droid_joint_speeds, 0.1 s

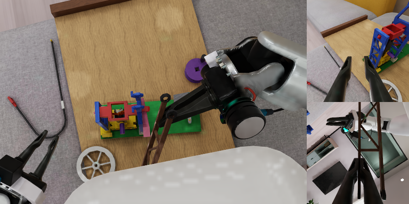R joints -81 -50 67 -13 -52 -24 -48, 227 -11 329, -25 94 -25, -81 -6 59, 3. L joints -3 80 -38 -23 -58 0 -14, 253 195 174, 75 -57 -34, -60 -80 0, 18. Camera 163 17 781, 19 -4 -98, -20 -98 0

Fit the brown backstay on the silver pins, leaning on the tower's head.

[-0.12, 0.01, -0.05, -0.09, -0.68, 0.12, -0.22, 1.00, 0.00, 0.00, 0.00, 0.00, 0.00, 0.00, 0.00, 0.53]
